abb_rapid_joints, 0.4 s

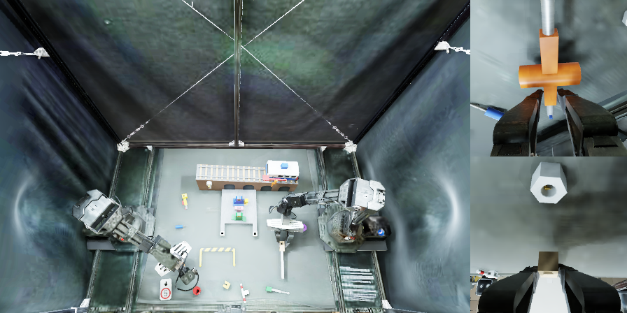R joints -18 6 47 51 59 40, -72 -198 45, -67 6 -74, -6 -100 -2, 20. L joints -33 2 39 3 63 10, -109 270 39, 19 19 -96, -70 72 1, 13. Camera -228 7 1228, 44 0 -90, 0 -100 0
T_ROB_R: MoveAbsJ [-17.5,6.1,47.5,50.8,58.7,39.6], vmax, fine, tool0;
T_ROB_R: g_MoveTo 19.8;
T_ROB_L: MoveAbsJ [-32.7,1.5,39.3,3.5,63.1,10.2], vmax, fine, tool0;
T_ROB_L: g_MoveTo 13.5;

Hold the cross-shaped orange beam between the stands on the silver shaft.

T_ROB_R: MoveAbsJ [-13.3,6.7,39.2,42.4,65.9,33.1], vmax, fine, tool0;
T_ROB_R: g_MoveTo 6.1;
T_ROB_L: MoveAbsJ [-32.7,1.5,39.2,3.5,63.1,10.2], vmax, fine, tool0;
T_ROB_L: g_MoveTo 0.0;
